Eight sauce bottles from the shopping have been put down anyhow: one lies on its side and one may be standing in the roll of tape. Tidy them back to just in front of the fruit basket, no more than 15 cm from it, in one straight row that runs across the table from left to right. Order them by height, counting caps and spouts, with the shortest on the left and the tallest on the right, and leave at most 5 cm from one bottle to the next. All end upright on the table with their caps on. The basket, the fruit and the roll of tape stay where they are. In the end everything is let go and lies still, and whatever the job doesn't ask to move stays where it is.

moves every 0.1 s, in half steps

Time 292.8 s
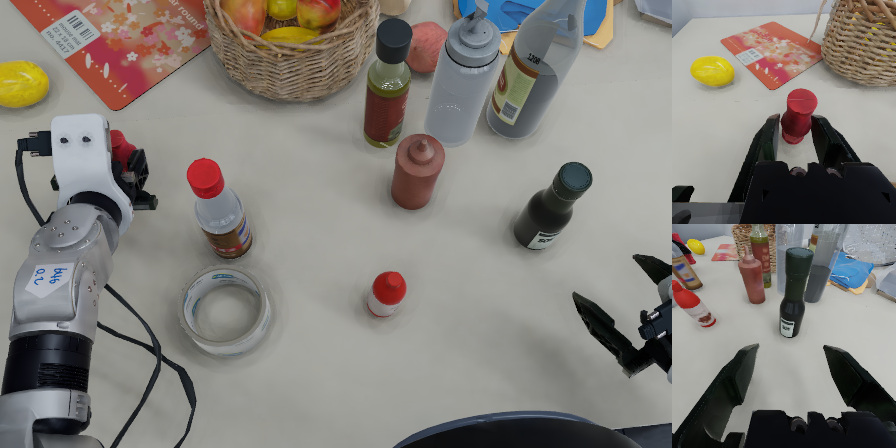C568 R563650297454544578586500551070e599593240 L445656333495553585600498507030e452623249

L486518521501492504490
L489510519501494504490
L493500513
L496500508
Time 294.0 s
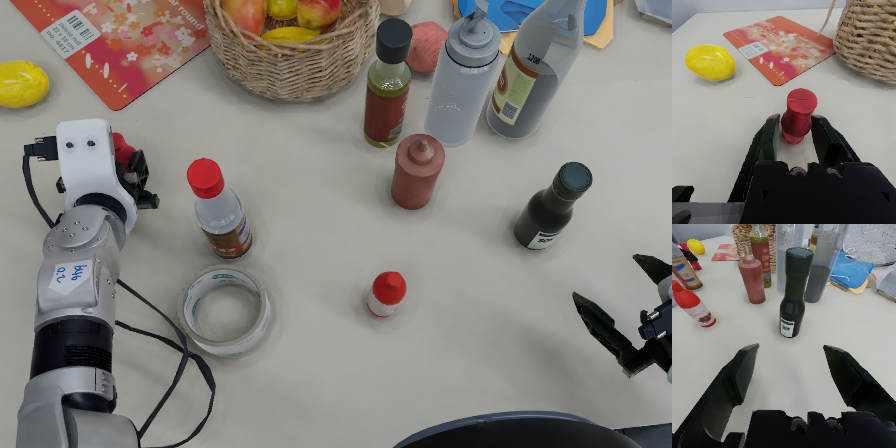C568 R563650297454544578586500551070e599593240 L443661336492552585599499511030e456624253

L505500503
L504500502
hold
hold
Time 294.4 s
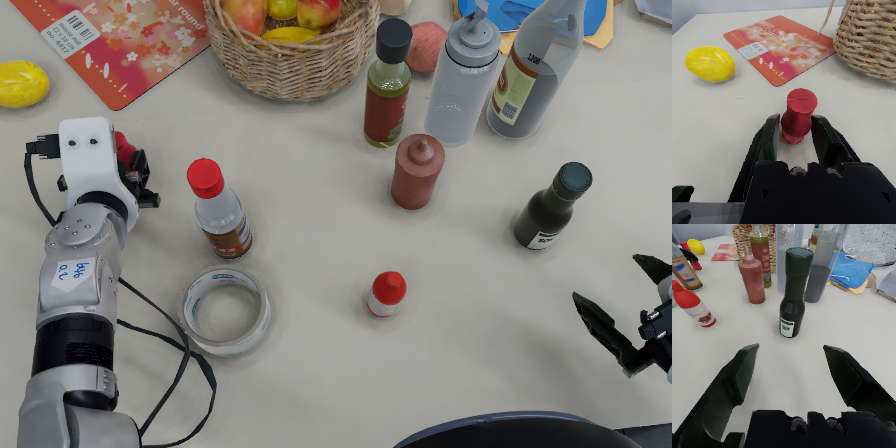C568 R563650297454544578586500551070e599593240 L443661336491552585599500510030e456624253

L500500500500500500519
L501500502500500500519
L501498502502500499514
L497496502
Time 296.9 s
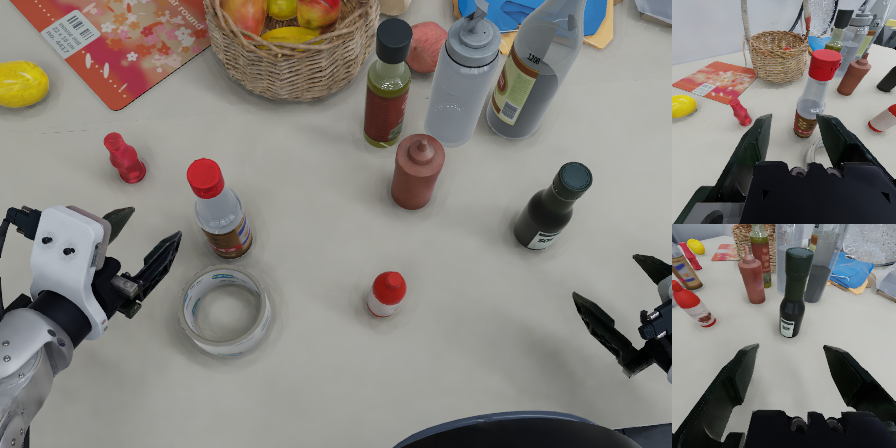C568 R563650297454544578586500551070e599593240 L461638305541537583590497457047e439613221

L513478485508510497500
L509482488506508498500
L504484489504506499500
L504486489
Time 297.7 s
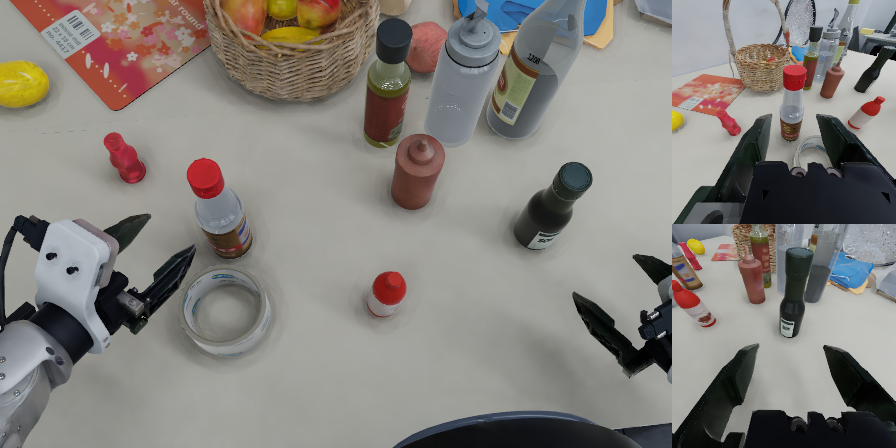C568 R563650297454544578586500551070e599593240 L466634301550532581586498448047e439611218

L494498499
L492498499
L492500499
L492500499
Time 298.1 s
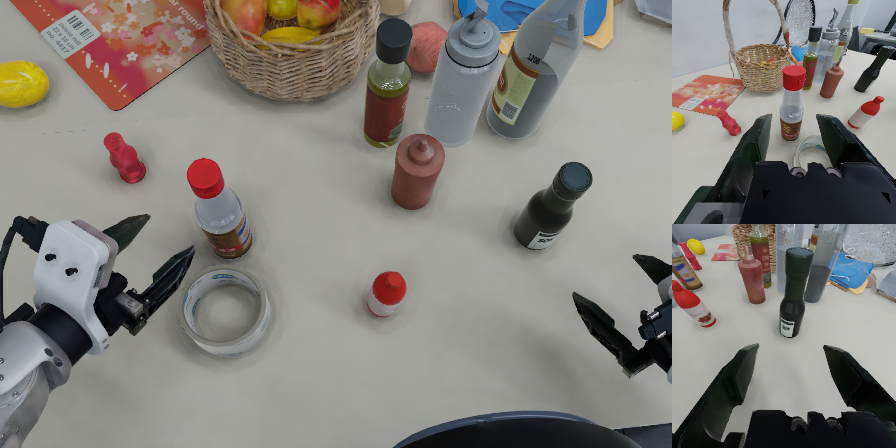C568 R563650297454544578586500551070e599593240 L466633301549533581586498448047e439611218

L496500501
L496500501
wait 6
L515504519499500498508
L528506536499500498508
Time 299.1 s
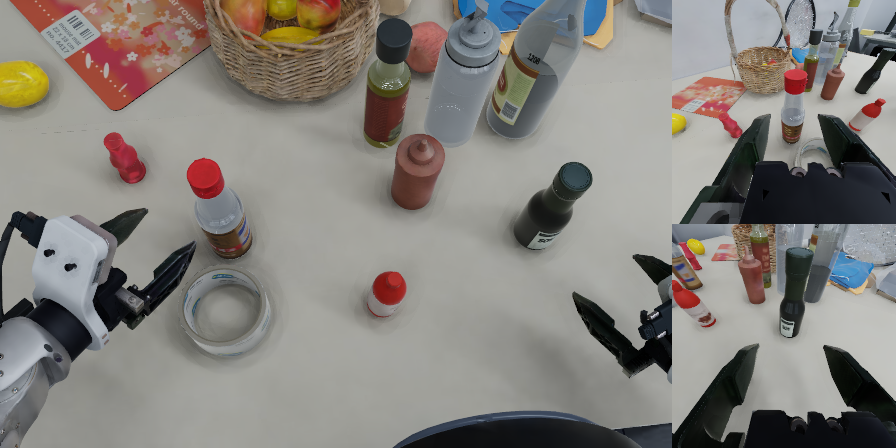C568 R563650297454544578586500551070e599593240 L467632303550530581586498448052e439611219

L526512530497500500505
L520530522491500502500
L518526524494500502500
L522520528
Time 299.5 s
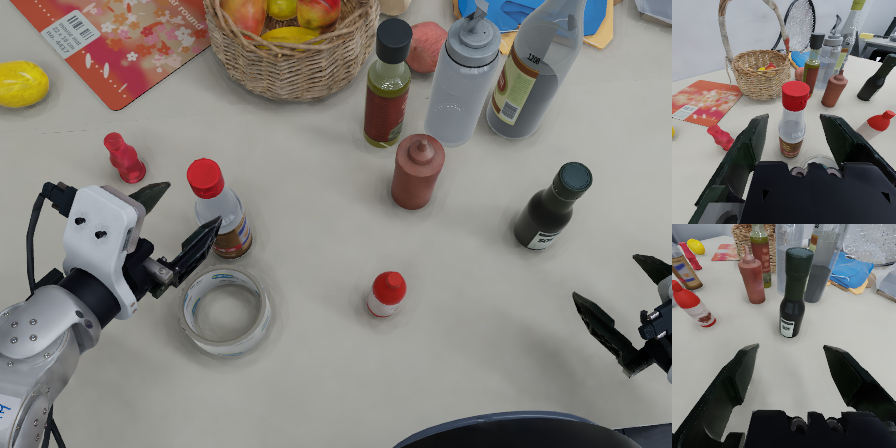C568 R563650297454544578586500551070e599593240 L471633308550530581586497448055e440615225

L515520516
L513518513
L511512514
L515510516
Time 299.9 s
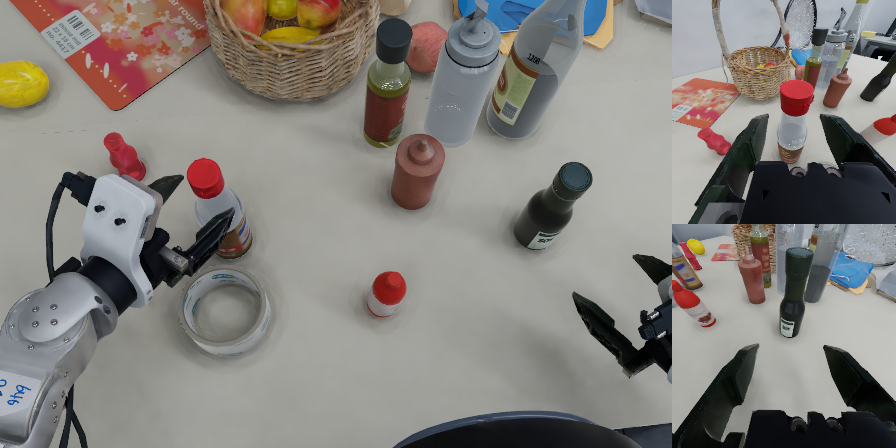C568 R563650297454544578586500551070e599593240 L473635311550532581586497449055e441618229

L511510514
L513510513
L513510513
L513508513
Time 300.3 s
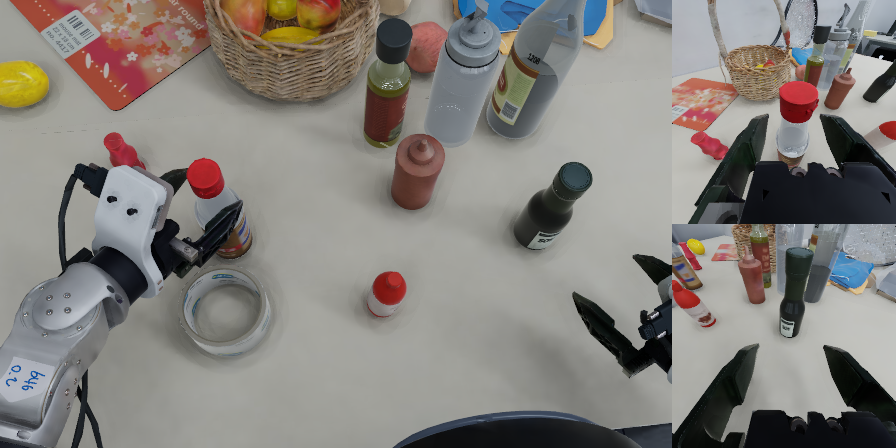C568 R563650297454544578586500551070e599593240 L474636313550532581586497449055e442619231

L509506508
L505504503
L506502501
L506500501
L506500501
L506500501
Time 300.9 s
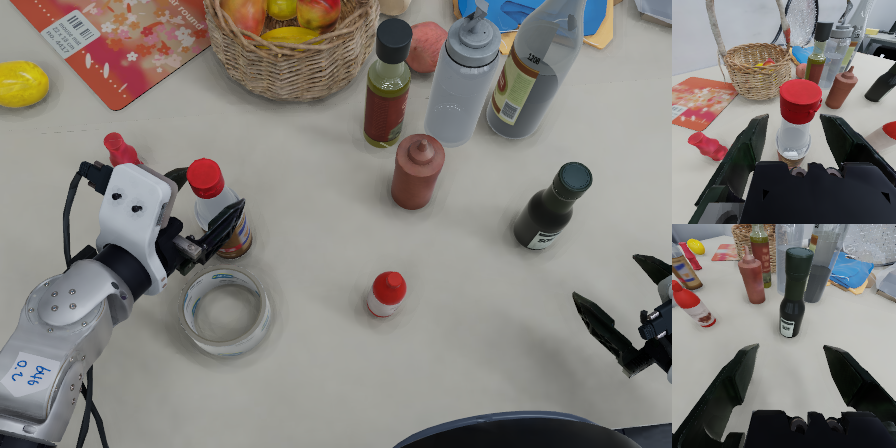C568 R563650297454544578586500551070e599593240 L475637314549533581586497449055e442620232

L506498501
L504498502
hold
hold
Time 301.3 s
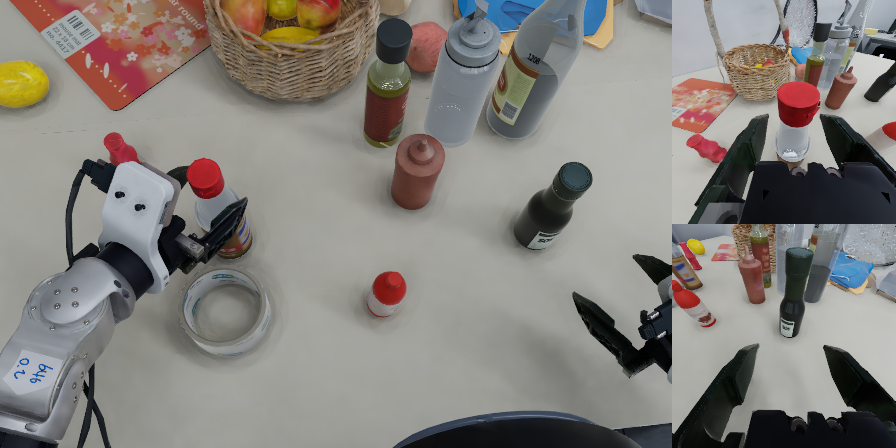C568 R563650297454544578586500551070e599593240 L475637314550533580586497448055e443620232

hold
hold
L500500500500500500490
L500498500500500500490
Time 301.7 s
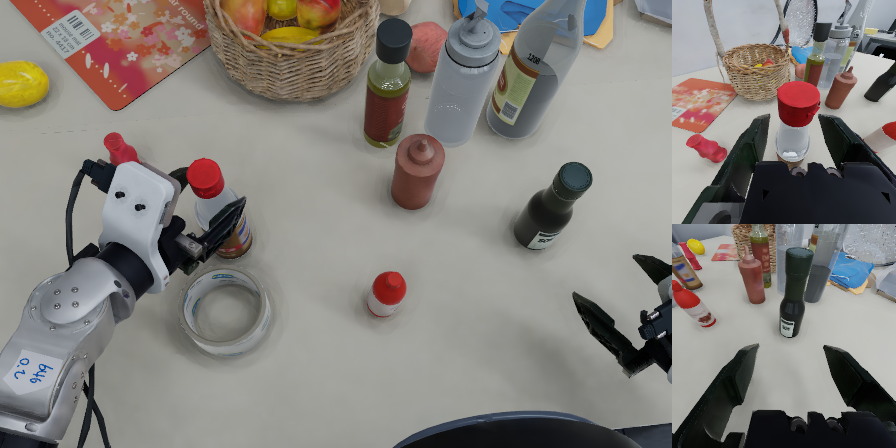C568 R563650297454544578586500551070e599593240 L475637314550533580585497448049e443620232

L500498500500500500481
L500500500500500500481
L498498501500500500481
L498498501500500500481
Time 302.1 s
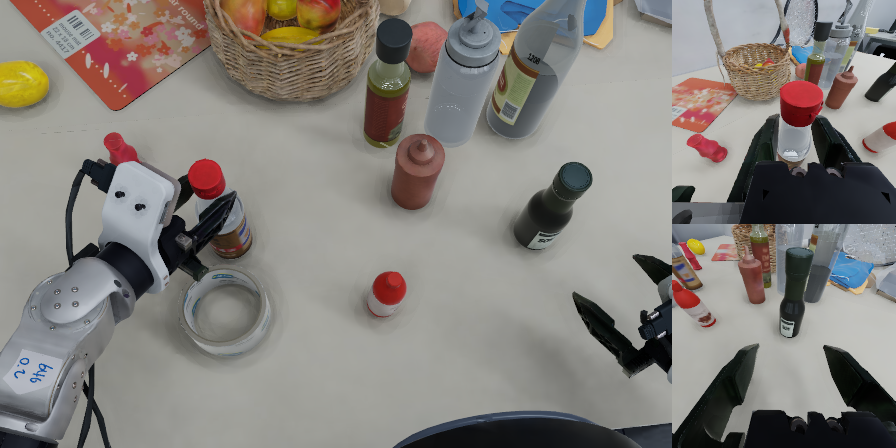C568 R563650297454544578586500551070e599593240 L475637314550533580586497448030e443620232

L498486501500500500481
L497476500500498500490
L497454500501500502490
L503432500504500499490
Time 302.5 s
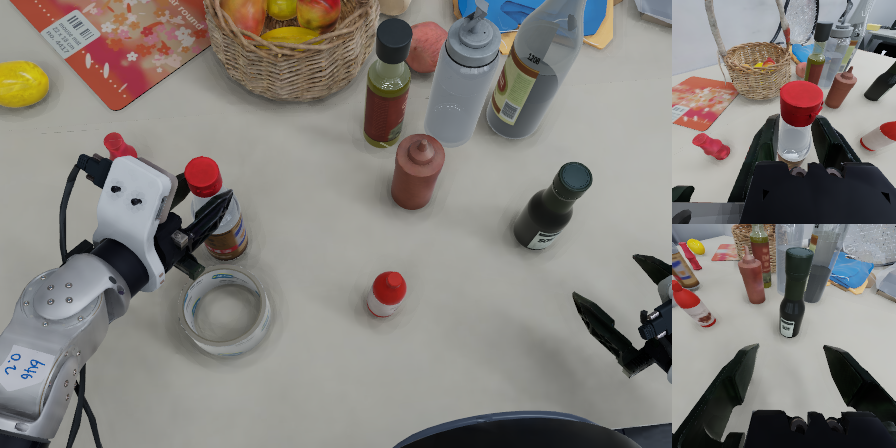C568 R563650297454544578586500551070e599593240 L474634314549535580586498449030e442618232

L502444503
L506470501
L503488500
L501488502
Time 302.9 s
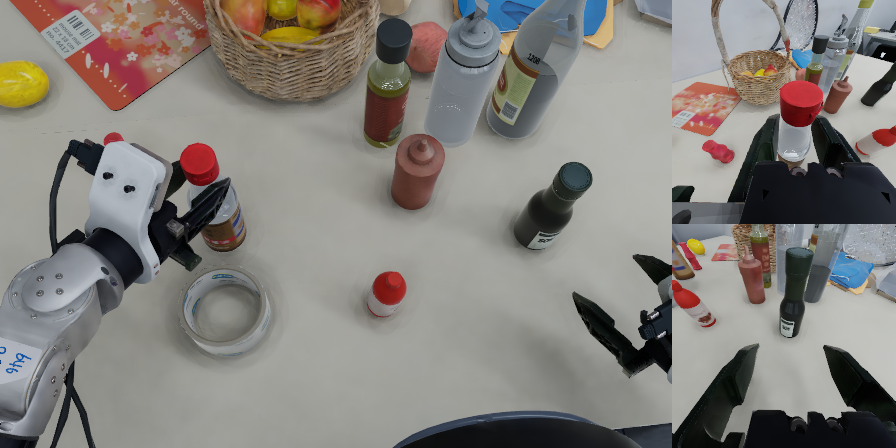C568 R563650297454544578586500551070e599593240 L475630314549535580586498449030e441615233

L501488502
L501488502
L501488502
L500492500
L498496501
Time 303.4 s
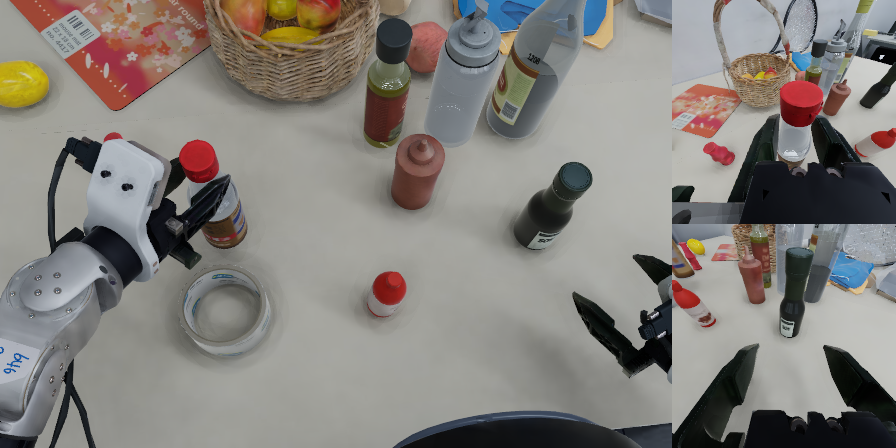C568 R563650297454544578586500551070e599593240 L475629314549533581586498449030e441615233

hold
hold
hold
L517502525
L535502549
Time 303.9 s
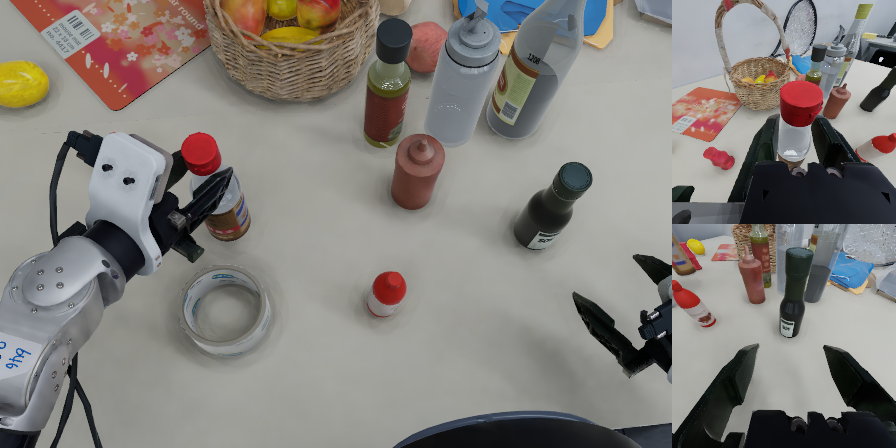C568 R563650297454544578586500551070e599593240 L477626317550531581586498448030e442616235

L548512564
L544528562491498505490
L545530561491498505490
L546524563492498503490
